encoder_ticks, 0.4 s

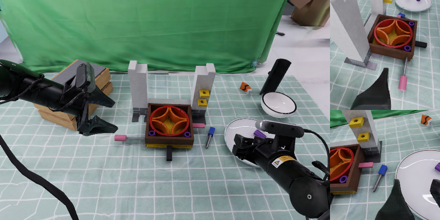R joints 29 84 -16 31 -41 -5, 312 -199 91, 85 11 -51, 2 -98 -18, 48. L joints 4 100 -61 -58 62 114, 350 161 133, 19 -75 -64, -97 -24 0, 83. Camera 12 29 517, 69 -2 -73, 1 -100 3
2375,3009,1865,2397,1576,1989,48,2094,3185,1351,1387,2756,3340,83

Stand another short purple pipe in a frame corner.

2344,3108,1955,2461,1388,1975,49,2094,3185,1351,1387,2756,3340,82
